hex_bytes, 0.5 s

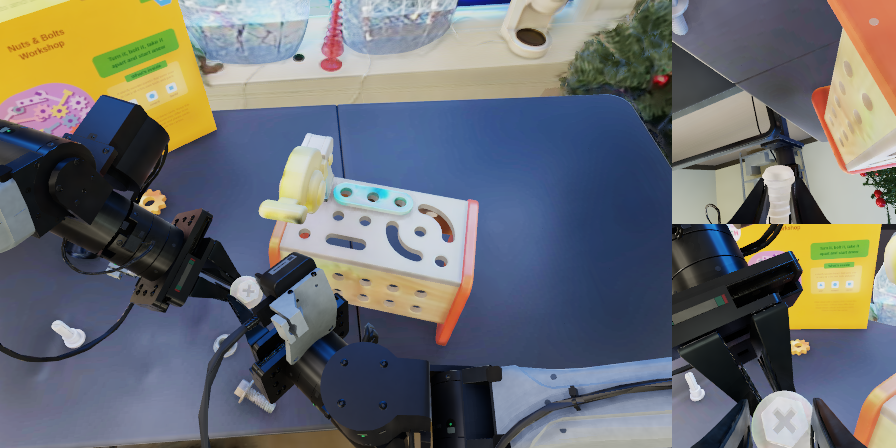R -82 422 196, -70 12 70, 71 6 70, 32. L -103 454 214, 68 73 -12, 33 -16 93, 12. Camera 631, 1 83 56, 100 -1 0

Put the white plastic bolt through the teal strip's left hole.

8038078037E68047FEEAE7FA8037FE807804816B43
